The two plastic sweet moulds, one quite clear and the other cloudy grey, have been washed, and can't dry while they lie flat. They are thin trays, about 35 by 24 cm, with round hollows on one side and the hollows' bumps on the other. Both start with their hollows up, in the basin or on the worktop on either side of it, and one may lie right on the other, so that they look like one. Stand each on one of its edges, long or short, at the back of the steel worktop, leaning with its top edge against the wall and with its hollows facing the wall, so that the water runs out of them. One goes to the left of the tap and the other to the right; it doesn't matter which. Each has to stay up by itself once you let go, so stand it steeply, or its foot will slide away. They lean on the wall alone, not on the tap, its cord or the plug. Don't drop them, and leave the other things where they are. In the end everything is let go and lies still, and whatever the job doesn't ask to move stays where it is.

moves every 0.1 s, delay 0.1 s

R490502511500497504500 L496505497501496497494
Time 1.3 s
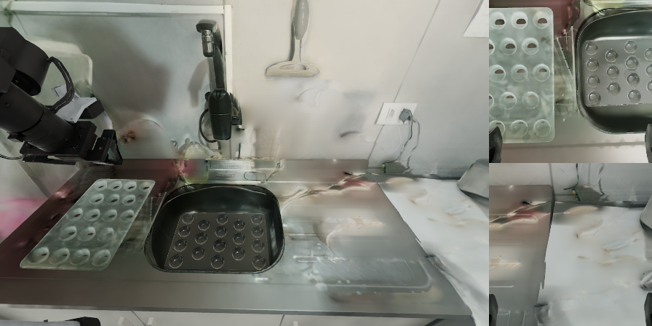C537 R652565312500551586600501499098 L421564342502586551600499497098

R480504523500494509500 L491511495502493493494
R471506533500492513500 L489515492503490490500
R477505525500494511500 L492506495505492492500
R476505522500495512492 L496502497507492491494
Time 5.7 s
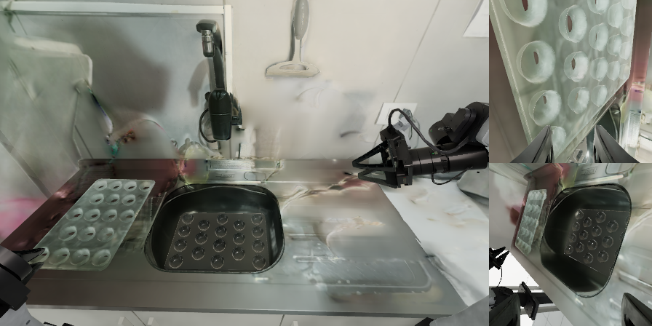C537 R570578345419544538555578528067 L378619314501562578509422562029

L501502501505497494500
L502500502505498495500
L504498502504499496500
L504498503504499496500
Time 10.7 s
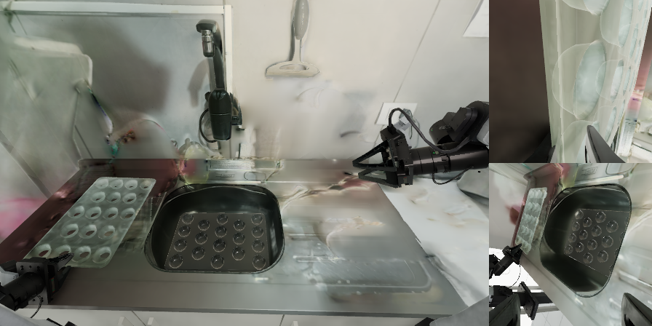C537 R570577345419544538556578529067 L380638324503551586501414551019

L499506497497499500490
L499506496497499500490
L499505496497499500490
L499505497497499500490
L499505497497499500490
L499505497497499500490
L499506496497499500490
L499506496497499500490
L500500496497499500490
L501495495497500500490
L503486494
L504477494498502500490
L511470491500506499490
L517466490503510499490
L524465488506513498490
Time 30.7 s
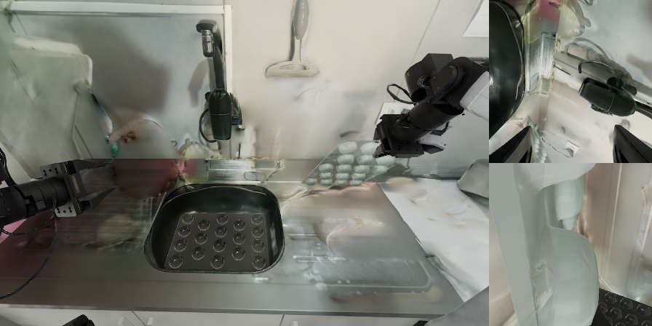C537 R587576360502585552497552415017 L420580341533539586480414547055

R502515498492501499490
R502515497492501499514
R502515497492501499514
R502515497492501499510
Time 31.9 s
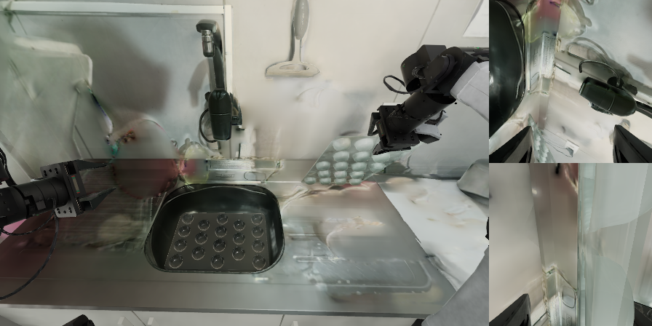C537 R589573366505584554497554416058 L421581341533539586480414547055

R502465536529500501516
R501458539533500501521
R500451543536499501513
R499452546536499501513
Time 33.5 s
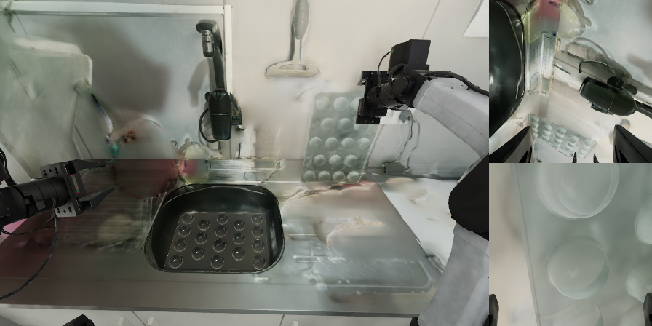C537 R591558407508542591496591459097 L421580341533539586480414547055

R496492515505497500500
R495492514505497501500
R495492514505497501500
R495492512504498501500
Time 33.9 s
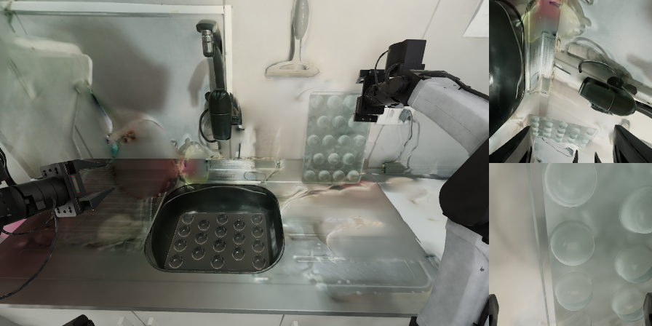C537 R591558411508541591496591460097 L421580341533539586480414547055

R496492509504498500500
R496493506503497500500
R496495504503497500500
R497495504503498500500
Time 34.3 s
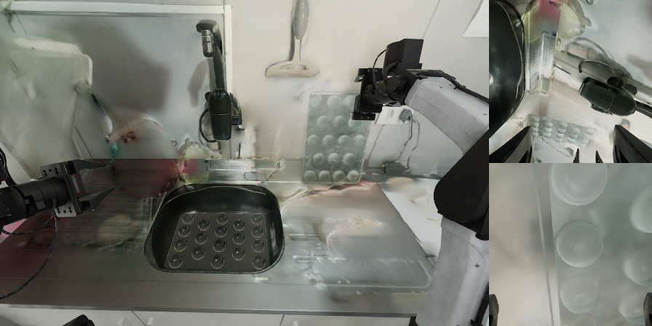C537 R591558413507539592496592461097 L421580341533539586480414547055

R497495504503498500500
R497495504503498500500
R498495504503498500500
R498495503503498500500
R498494503503498500500
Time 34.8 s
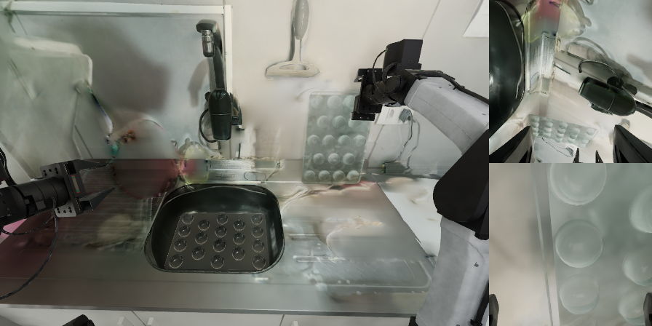C537 R591558413507540592496592461097 L421580341533539586480414547055

R499494502
R500496501
R501497500
hold
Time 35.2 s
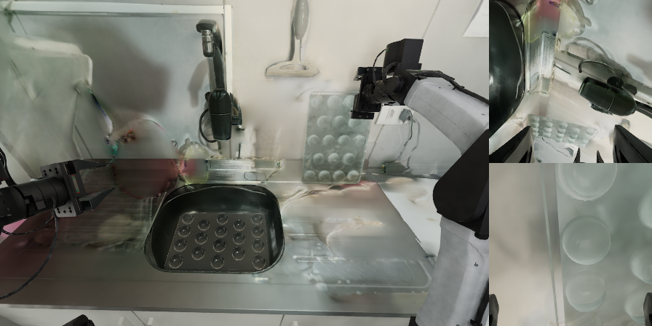C537 R590557414505537593496593463097 L421580341533539586480414547055

hold
hold
R490508494498497495500
R477516489495494491500
R471522485494492489500
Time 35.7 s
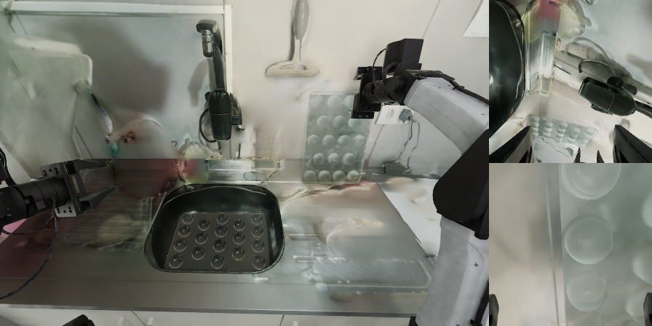C537 R589558414504538593499593462097 L421580341533539586480414547055

R465522479493490487500
R466513475495490485500
R472502475498491486500
R473502474499491485500
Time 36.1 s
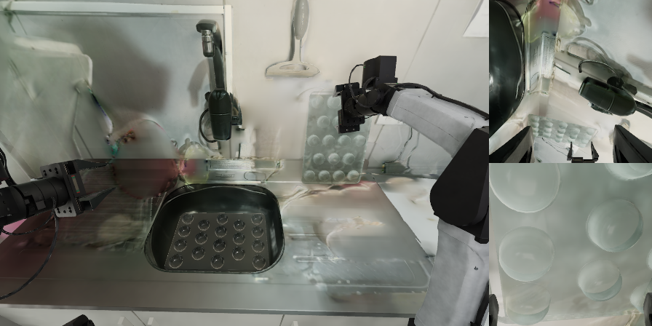C537 R579569412498546589512588454097 L421580341533539586480414547055

R473507474498491484500
R476509476497492485500
R475512477497492485495
R475513475497491484495
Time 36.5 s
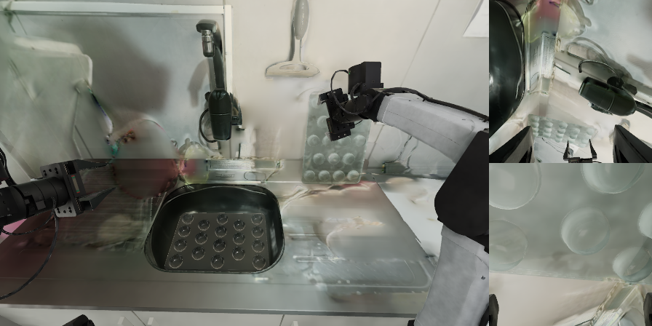C537 R567574406491550586531584454096 L421580341533539586480414547055

R479512475497492485500
R477511476498491484500
R477512475498491484500
R481511476498492485500
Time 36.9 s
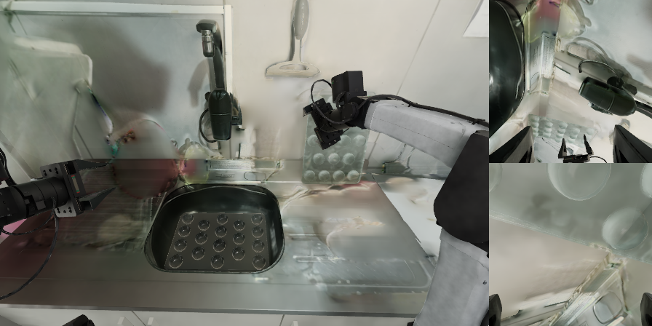C537 R557581402487555582547577456093 L421580341533539586480414547055

R479511476498491485500
R479512476498490484500
R483511477498492485500
R481514475497491484500
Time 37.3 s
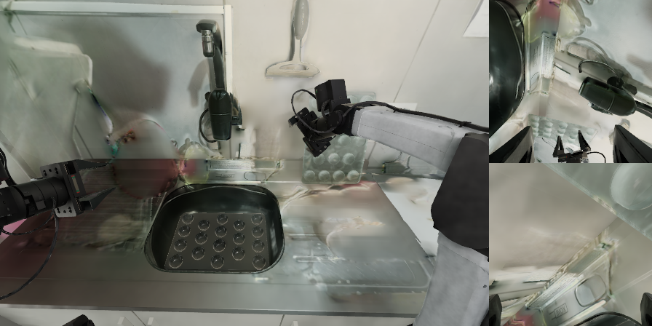C537 R547586398483559579561569461093 L421580341533539586480414547055

R480517474497490483500
R486517475496492485500
R484521474495491484494
R484524474495490483494
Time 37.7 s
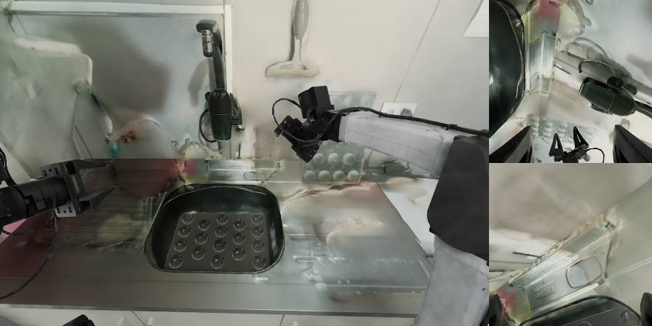C537 R538590394480562576573561470091 L421580341533539586480414547055

R489524475495492484500
R486531473493490482500
R485535472493489481500
R490533476493491483500
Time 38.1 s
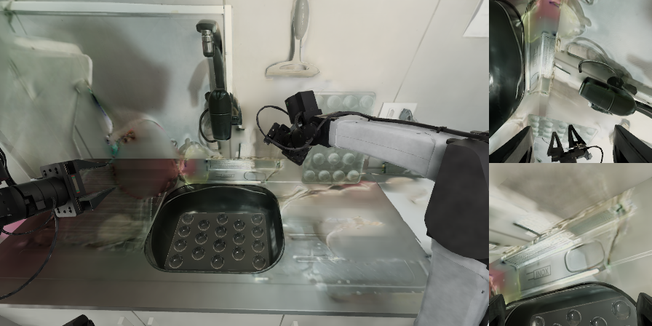C537 R529592389477563574583553481087 L421580341533539586480414547055

R488540474491490481500
R487545473491488479500
R493543476491491481500
R490543473491489480500
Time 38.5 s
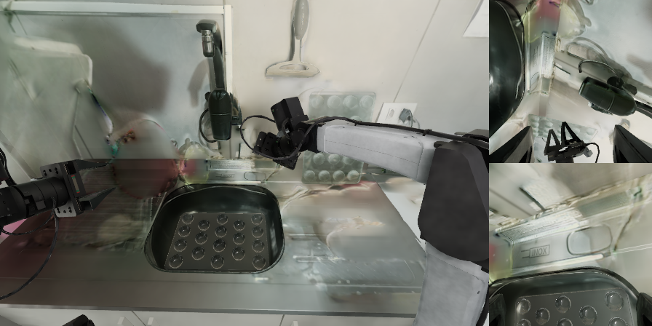C537 R521596385474567570590542493087 L421580341533539586480414547055

R490544472492488479500
R496539476492491481500
R493542473492489480495
R492543472492488479495
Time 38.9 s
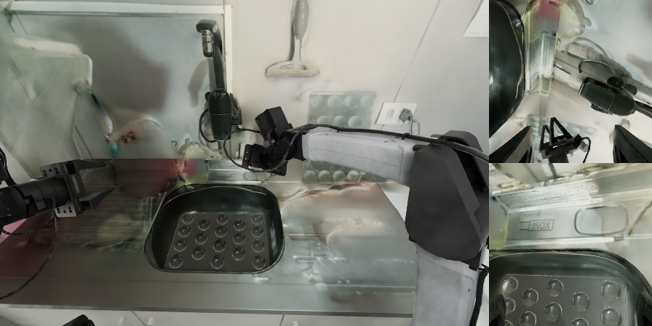C537 R514603381473571565595531505086 L421580341533539586480414547055

R488545469492485477500
R486547467492483475500
R487544468493482475500
R489539470495481476500
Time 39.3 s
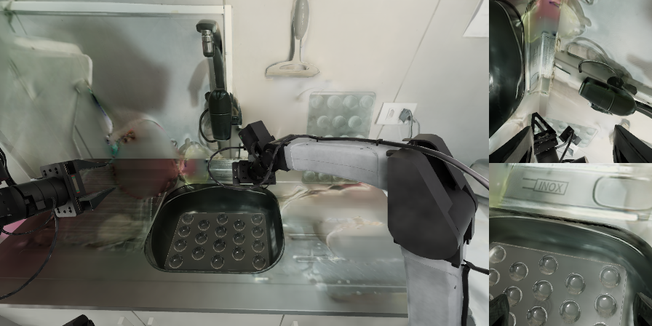C537 R505613374473577558596517522083 L421580341533539586480414547055

R491533472496481477500
R491531473497481477500
R492531473497481477495
R493533472497480477495
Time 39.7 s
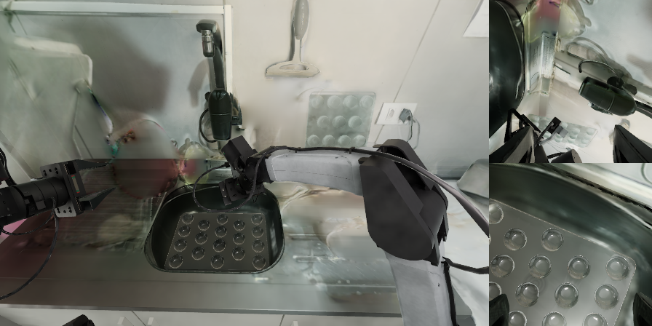C537 R497621367474582551591502542081 L421580341533539586480414547055

R496534471497480476500
R498533471497480476500
R499533472497480477500
R500532472497480477500
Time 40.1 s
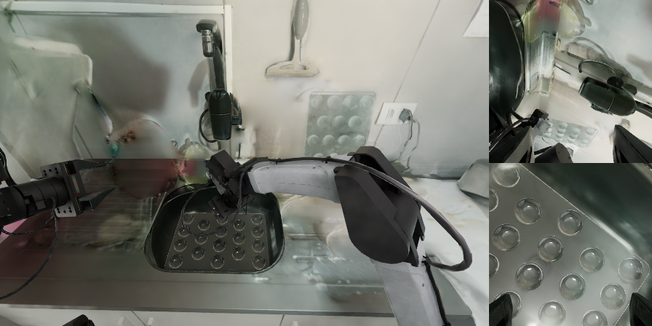C537 R489629361476586545578490562078 L421580341533539586480414547055

R502532472497480477500
R503532471498479476500
R505532471498479476495
R506531471498479476495
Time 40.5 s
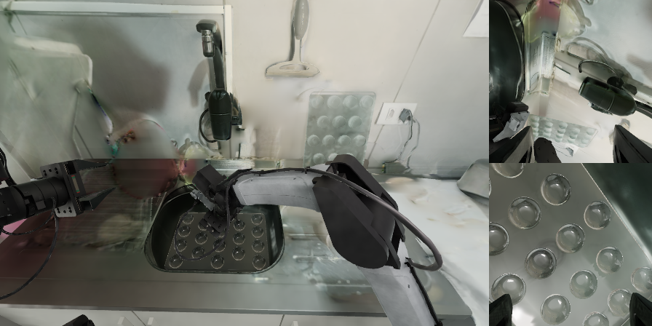C537 R484635355478589540562481576078 L421580341533539586480414547055

R507531472498479476500
R509530472498479476500
R514523479498485480500
R516522480498486481500
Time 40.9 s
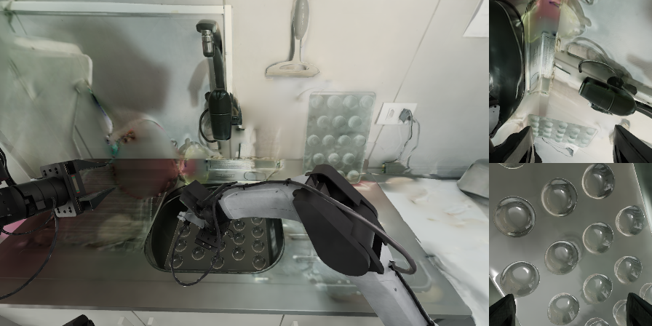C537 R479642348482592536540473588074 L421580341533539586480414547055

R517520482498487482500
R516521481498488482500
R517519483498491483500
R518517484498492484500
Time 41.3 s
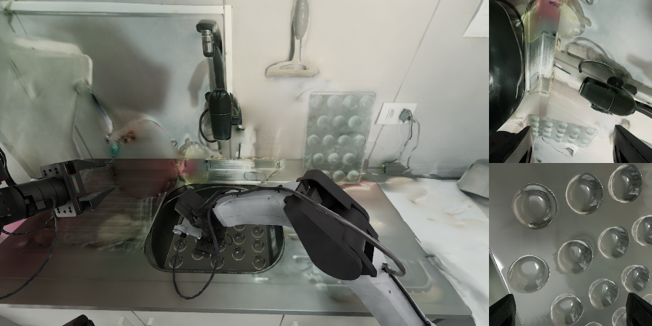C537 R477647344485593533523470593074 L421580341533539586480414547055

R519514486498493485500
R519514487498494485500
R519515486498494485500
R519516485498494485500
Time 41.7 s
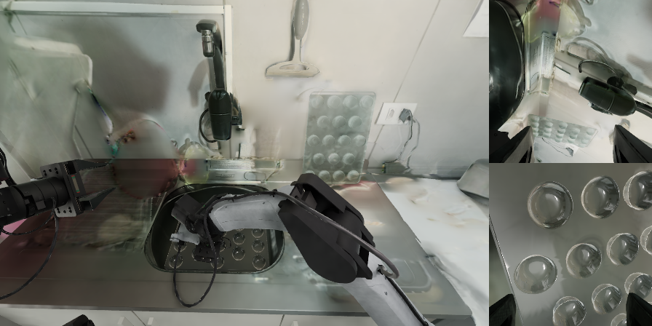C537 R476649343486593533515469594074 L421580341533539586480414547055

R520516484498494485500
R520514486498495486500
R521512488499498487500
R522511490499499487500
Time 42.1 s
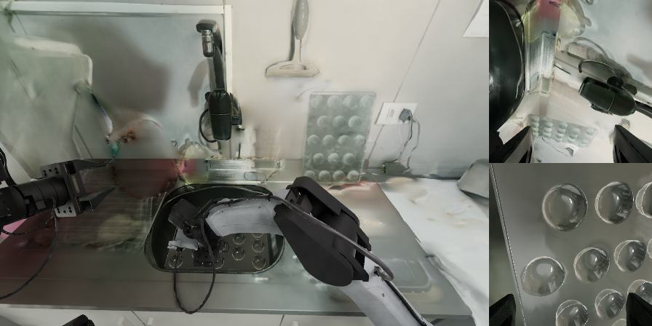C537 R475651341487594532506469595074 L421580341533539586480414547055

R522511491498500488500
R523511492498501488500
R522510492498501488500
R522510492498501489500
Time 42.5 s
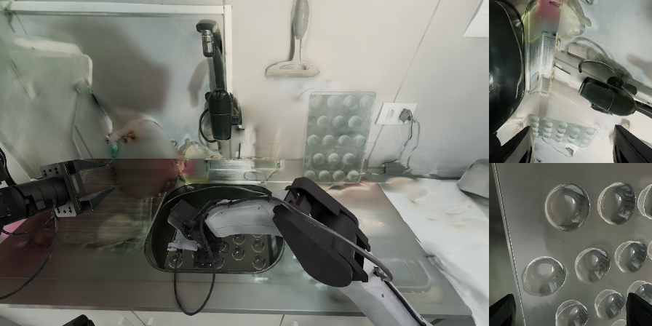C537 R475651340488594532505468595074 L421580341533539586480414547055

R520508492498501490500
R516505493498501492500
R512504494498501494500
R508504496499501496500
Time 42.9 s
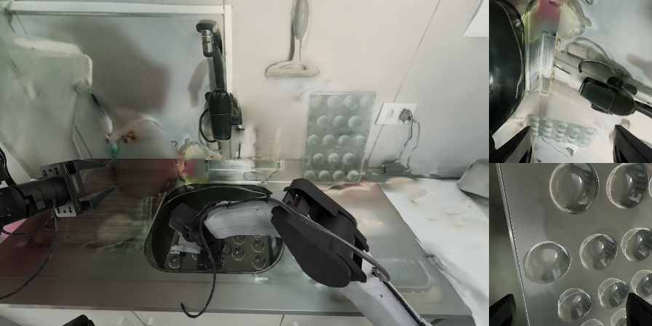C537 R479653339495595532503469595074 L421580341533539586480414547055

R504502498
hold
hold
hold
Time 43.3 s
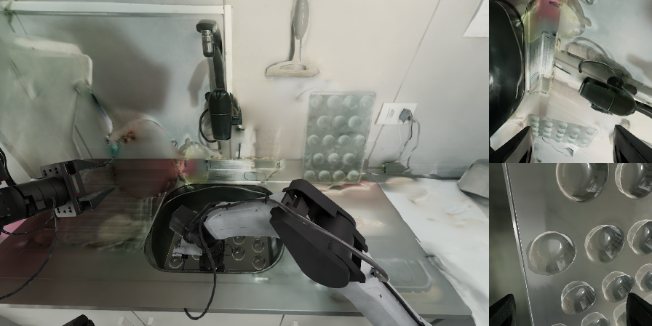C537 R480653338498595531502469595074 L421580341533539586480414547055

hold
R497511499
R495522499501500502500
R495531498
R496534498
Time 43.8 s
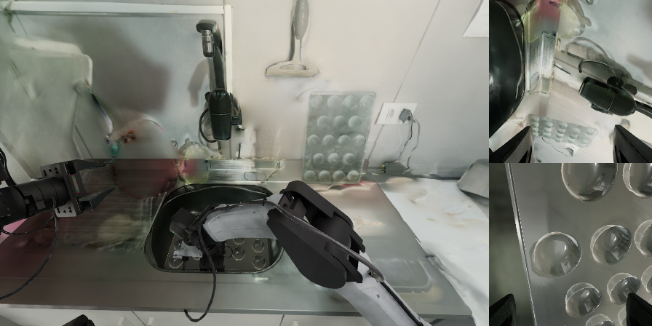C537 R481656338499595531502469595073 L421580341533539586480414547055

R496530497
R496526496
R496520497
R496516497
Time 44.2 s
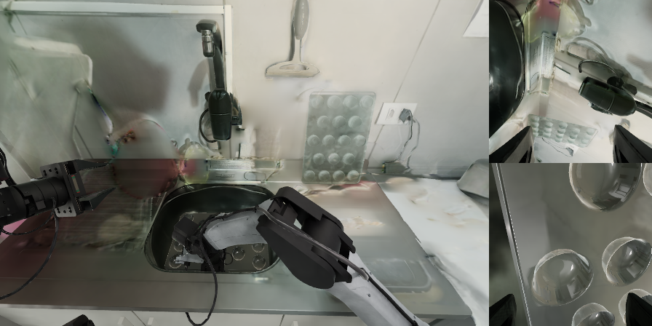C537 R480664339499595532503468595073 L421580341533539586480414547055

R497512503
R498509509
R497507516498500502500
R496504520498500503500
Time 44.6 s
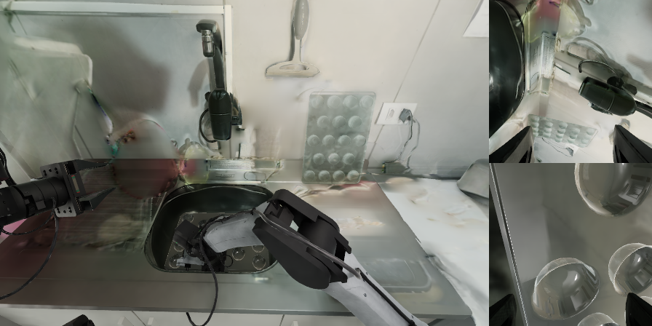C537 R480667339499594533503467594073 L421580341533539586480414547055

R496500525498500503500
R499498526498499502500
R499496520499499502500
R500495513500498501500
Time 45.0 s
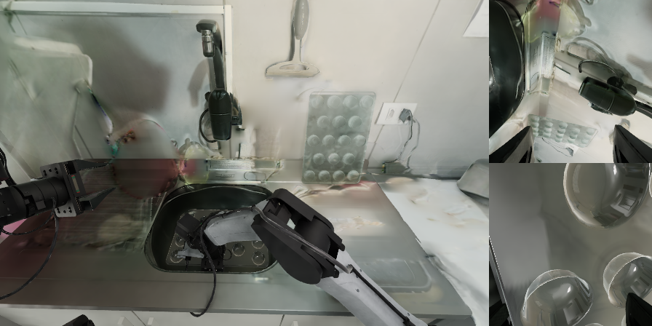C537 R479668345499594533505467594073 L421580341533539586480414547055

R499490508502498502500
R498484508504498502500
R498477507507498502493
R499469506510498501493
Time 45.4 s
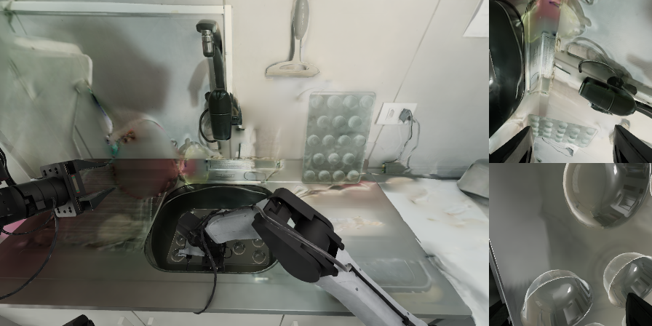C537 R480668346499594533505467594072 L421580341533539586480414547055

R499460508514499502489
R491448510517498505493
R486440511520498507485
R486438514522499507488
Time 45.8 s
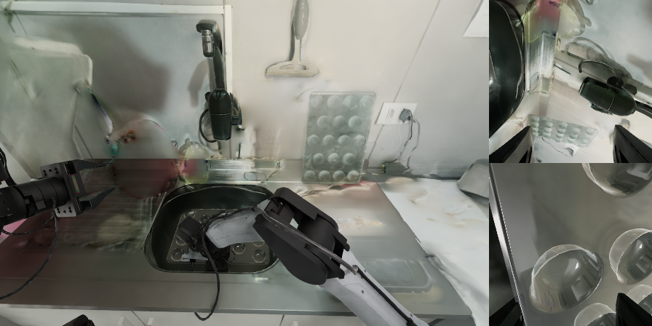C537 R484665344504592539501461592057 L421580341533539586480414547055

R487441518522500508479
R488445521521500508485
R488452519518501509484
R488457517515501509491
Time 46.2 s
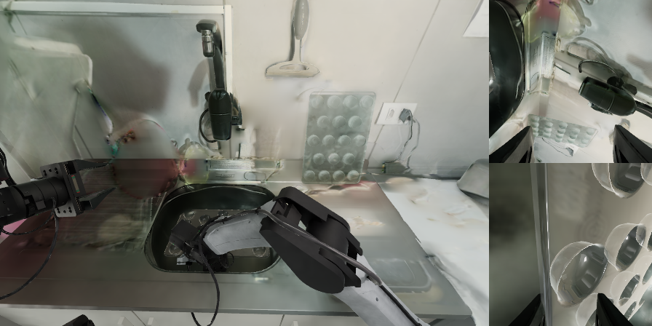C537 R483657341504587549497451587032 L421580341533539586480414547055

R488462517512502509495
R488465518511502509473
R489467517510502509474
R489468517509501509484
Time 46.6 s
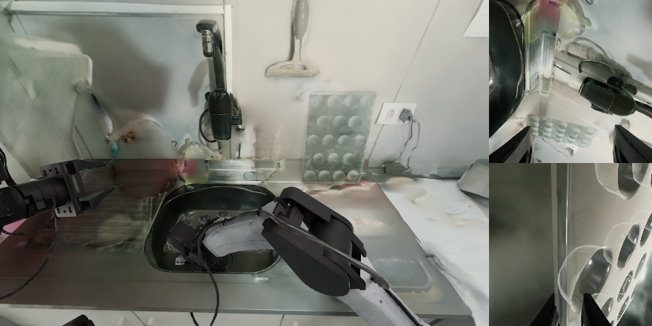C537 R483654342505584553499447585016 L421580341533539586480414547055

R489474516506499508485
R489477515506498508486
R489478515505498508486
R489479515505498508490
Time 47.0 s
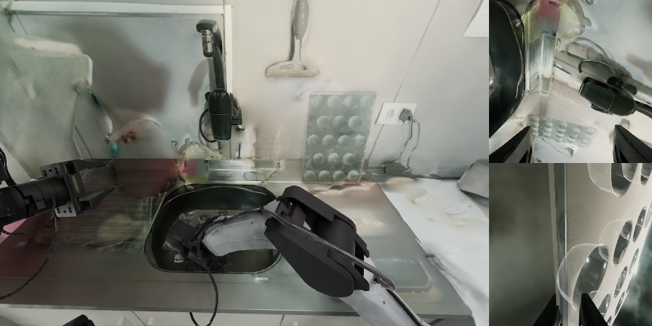C537 R483652342505583555500445583014 L421580341533539586480414547055

R489479514505498508490
R489480514505498508490
R489480514505498508490
R489480514505498508490
R489480514505498508490
R489480514505498508490
R489480514505498508490
R489480514505498508490
R489480514505498508490
R489480514505498508490
R489480514505498508490
R489480514505498508490
R489480514505498508490
R500500500500500500490
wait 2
R499500502
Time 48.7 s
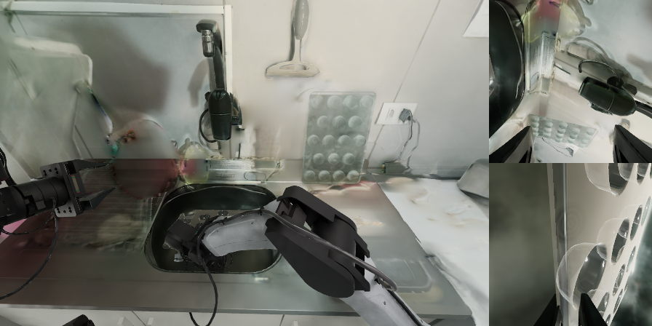C537 R483651342505582556502443582013 L421580341533539586480414547055

R499500502
hold
R498500501
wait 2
R499497500
R500493500
R499485501500498501490
R499478501501497502490
R498468502501497504490
R498459502502496505490
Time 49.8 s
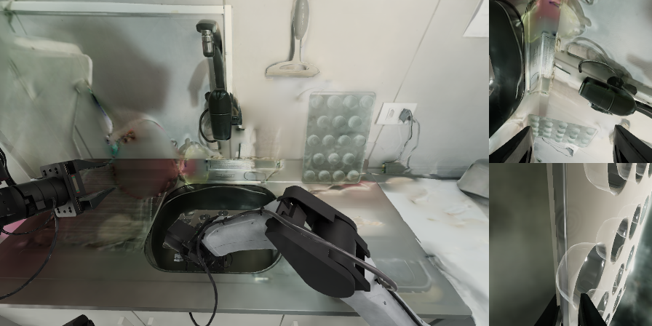C537 R483650343505582557502443582013 L421580341533539586480414547055

R499454500502496505490
R499455498502496505489
R500466498502498504490
R501471500503500504490
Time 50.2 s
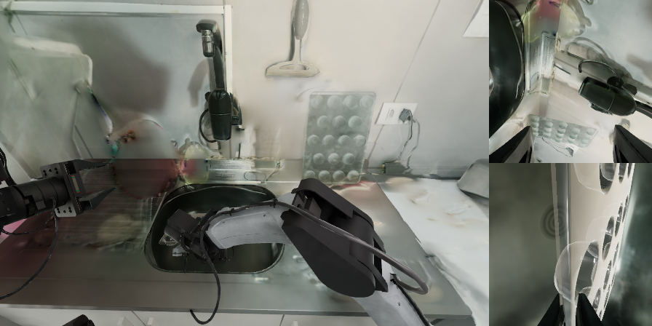C537 R482643342500583556498444583010 L421580341533539586480414547055

R501475502504502504490
R501476502504502504490
R501475503504503505490
R500475503505503505490
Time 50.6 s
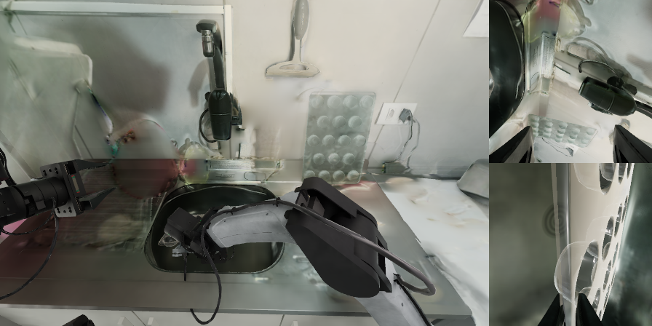C537 R482642342500584555497445584010 L421580341533539586480414547055

R500477503505503505490
R499483504504503504490
R500491503503503502490
R501498503502502501490
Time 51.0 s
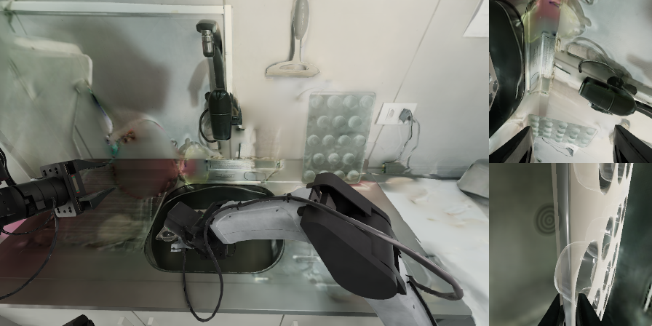C537 R482636342497583556499444583010 L421580341533539586480414547055

R500500502
hold
hold
hold
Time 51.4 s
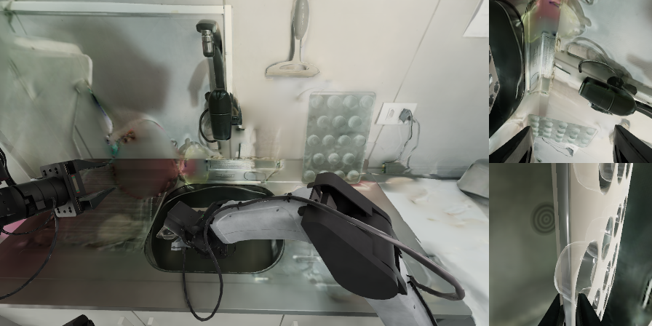C537 R482636342498582557501443582010 L421580341533539586480414547055

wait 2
R500494499
R500488497
R501478494
R502469493
R503457493
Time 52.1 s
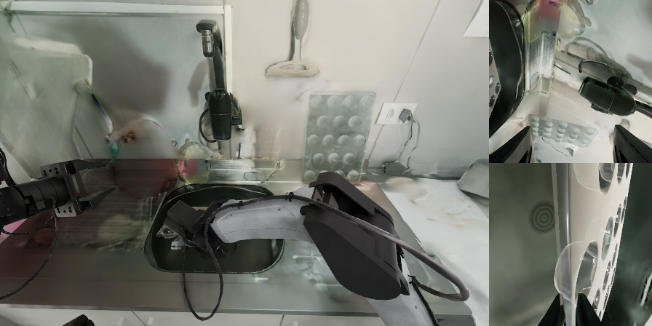C537 R483634342498582558501442582010 L421580341533539586480414547055

R500450493
R498455495
R498453494
R501453493
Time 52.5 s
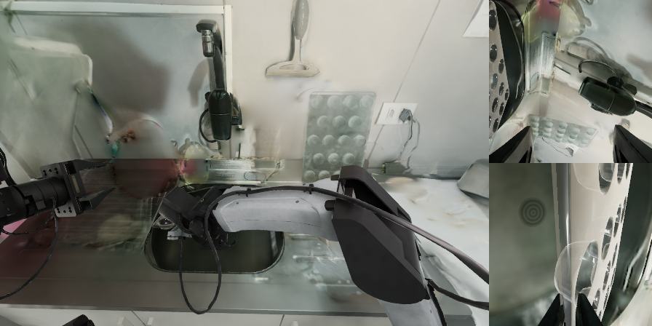C537 R483622342497581558502442581010 L421580341533539586480414547055

R502461493
R508458495498496499490 L509499499498506498500
R516456495497492500490 L519498499496512496500
R515463496497492500490 L519498499496512496500
